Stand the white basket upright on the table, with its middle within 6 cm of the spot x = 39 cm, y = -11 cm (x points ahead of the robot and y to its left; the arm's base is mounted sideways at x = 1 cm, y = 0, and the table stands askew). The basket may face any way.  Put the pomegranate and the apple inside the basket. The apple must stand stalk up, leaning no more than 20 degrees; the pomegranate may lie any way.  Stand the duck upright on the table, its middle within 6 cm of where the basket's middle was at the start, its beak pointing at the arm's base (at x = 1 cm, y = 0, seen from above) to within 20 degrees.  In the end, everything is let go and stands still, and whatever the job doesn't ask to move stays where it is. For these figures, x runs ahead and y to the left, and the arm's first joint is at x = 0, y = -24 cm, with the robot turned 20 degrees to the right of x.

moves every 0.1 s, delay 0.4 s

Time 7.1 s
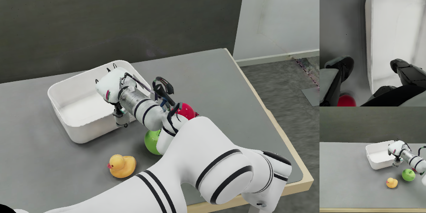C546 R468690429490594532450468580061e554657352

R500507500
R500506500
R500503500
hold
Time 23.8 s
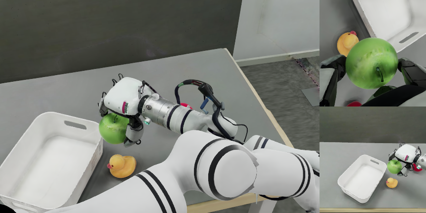C546 R469678402469593518432465565077e572641342

R466500484500495500490
R467501483500495501490
R467503482500494501490
R468505483500494500490
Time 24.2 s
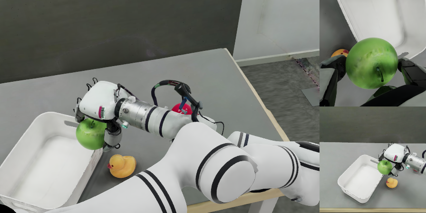C546 R456677396468593516427465559077e566645350

R469507484499495500490
R470510484499495500490
R471514484500495500490
R474514486500495500490
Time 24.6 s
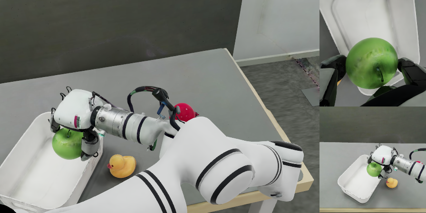C546 R442678389466593513423465552077e557652355

R477519487500496500490
R480525489500497500490
R486523491500497500490
R492522495
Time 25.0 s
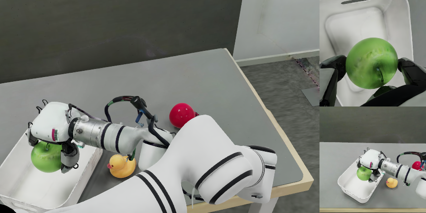C546 R431683383466593510419465547077e547658357

R495522498
R497522498
R498513500
R498510500
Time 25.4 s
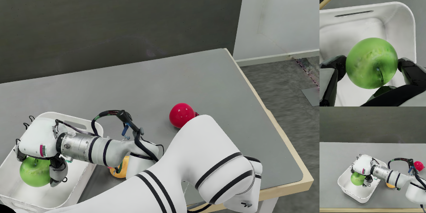C546 R425692380465593510417464544077e542663353

R499510501
R500511500
R500508501
R500507501
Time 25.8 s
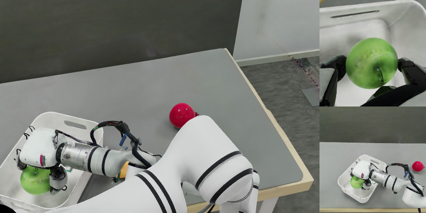C546 R424699379465593509417465544077e540665350

R500507501
R500507500
R500506500
R500503501
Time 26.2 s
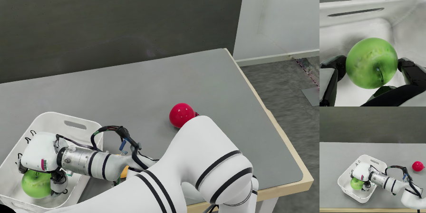C546 R424702379465593509417465544077e540666347

hold
hold
hold
R501500501500500500521
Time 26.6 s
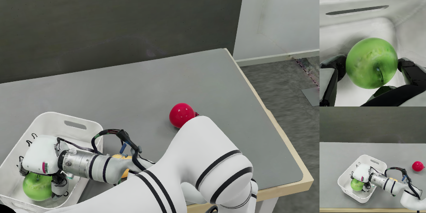C546 R424705379465593509417465544077e539667346

R501500501500500500521
R501500500500500500518
R500500500500500500511
R500500500500500500508
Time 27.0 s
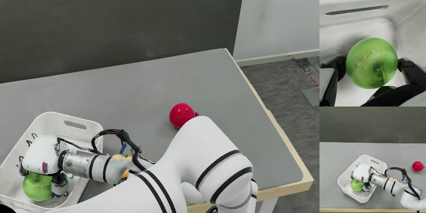C546 R424705379465593509417465544077e539667346

R500500500500500500506
R500500500500500500505
hold
hold
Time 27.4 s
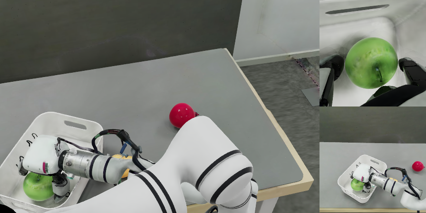C546 R424705379465593509417465544089e540667346

R505485499
R511471497
R509456497501502500500
R506452497501504499500
R512454507501506499500
R522460517502508498500
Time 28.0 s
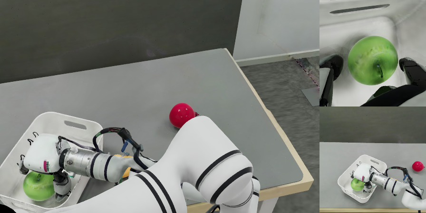C546 R426699379465593510417465544090e541665348

R528478524502508497500
R527491523502506498500
R528499523501506498500
R517498513501503499500
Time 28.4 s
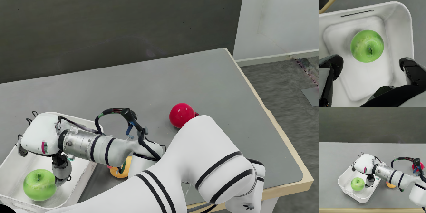C546 R432682382469594514420466550090e545661354

R518499513501503499500
R523500517500504499500
R529500523501505499500
R518499514501503499500
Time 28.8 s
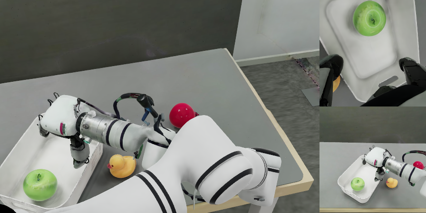C546 R441680391472594519424467556090e552656355

R519501513501503499500
R524501517501504499500
R531502522502505498500
R519501514501503499500
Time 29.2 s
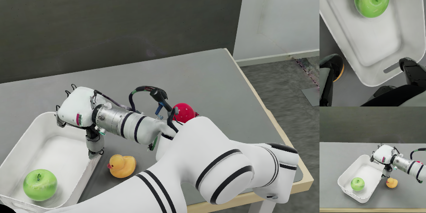C546 R450680398475594521426467559090e559651354

R519501513501503498500
R525501515501504499500
R532503520501506498500
R520502512501503498500
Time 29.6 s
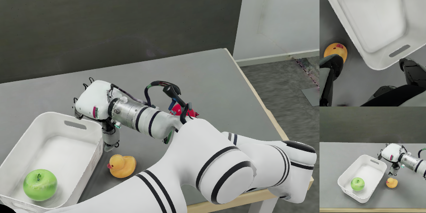C546 R460680404477595523429468563090e565646351

R520502512501503499500
R525502514501504499500
R533504519501506498500
R520502511500503499500
